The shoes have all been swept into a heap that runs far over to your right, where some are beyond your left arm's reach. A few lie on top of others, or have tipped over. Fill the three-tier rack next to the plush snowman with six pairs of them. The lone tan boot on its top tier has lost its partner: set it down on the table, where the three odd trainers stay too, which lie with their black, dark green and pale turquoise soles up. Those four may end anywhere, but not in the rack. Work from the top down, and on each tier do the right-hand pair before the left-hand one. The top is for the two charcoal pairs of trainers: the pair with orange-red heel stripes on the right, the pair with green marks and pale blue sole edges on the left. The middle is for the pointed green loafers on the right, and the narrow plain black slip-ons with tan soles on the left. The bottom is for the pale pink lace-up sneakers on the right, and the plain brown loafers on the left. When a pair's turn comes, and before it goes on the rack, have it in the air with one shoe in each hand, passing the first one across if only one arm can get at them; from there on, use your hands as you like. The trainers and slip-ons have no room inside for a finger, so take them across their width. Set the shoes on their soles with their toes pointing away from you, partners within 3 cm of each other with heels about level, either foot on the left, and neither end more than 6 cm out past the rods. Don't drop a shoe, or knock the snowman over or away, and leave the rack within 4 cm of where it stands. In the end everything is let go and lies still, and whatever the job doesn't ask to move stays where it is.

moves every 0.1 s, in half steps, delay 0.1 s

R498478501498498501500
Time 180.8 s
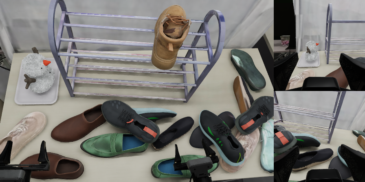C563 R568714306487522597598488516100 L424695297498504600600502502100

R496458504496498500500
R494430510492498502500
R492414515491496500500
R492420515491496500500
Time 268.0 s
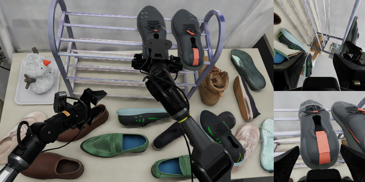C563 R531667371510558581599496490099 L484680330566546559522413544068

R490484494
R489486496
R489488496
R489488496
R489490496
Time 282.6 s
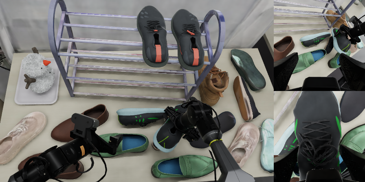C563 R554722322494599511569512428095 L491685304552570549584467457099

R429484518513514509490 L503508485519518524500
R432486516511512508490 L503508485518518522500
R428486516512510510490 L503510487519518524500
R423486517512508510490 L503512487522518525500
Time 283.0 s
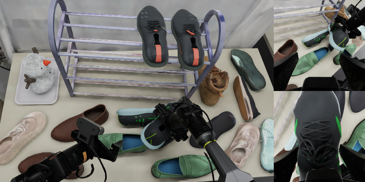C563 R543718323490598517562519424095 L491686302549571551582481447099

R431490515512508510490 L502512490519516524500
R428488512513506512490 L500512491519516524500
R423486512513504512490 L501514493520516526500
R428486512513502512490 L501516493519516524500
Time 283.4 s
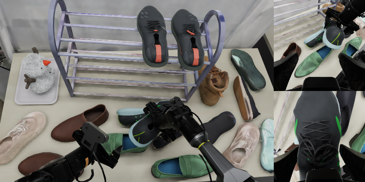C563 R531716324484596522557527422095 L492688300545571554578497438099

R426482508513500512490 L500516496520516526500
R426482504513498512490 L501516497520514526500
R429482502513496512490 L502516499519514524500
R449488506511496508490 L503516501514510518500
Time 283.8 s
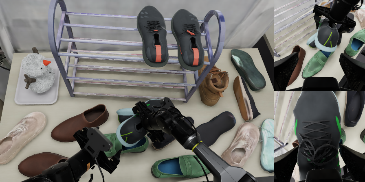C563 R519713323478594526554534423095 L491689299542570557572513432099

R457490504508496507490 L503516501511508517500
R461492502508496507490 L503514501511506517500
R462490501508496507490 L503514501511506517500
R466492504509496504490 L504514503510506515500
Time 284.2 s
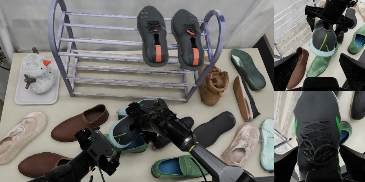C563 R514711322474593527553537424095 L492689299539570560568522430099

R471492504509496504490 L502514504509504513500
R473494505509496504490 L501512502506504512500
R474494506507496505490 L503512501505504511500
R476494505506496504490 L503512501505504511500
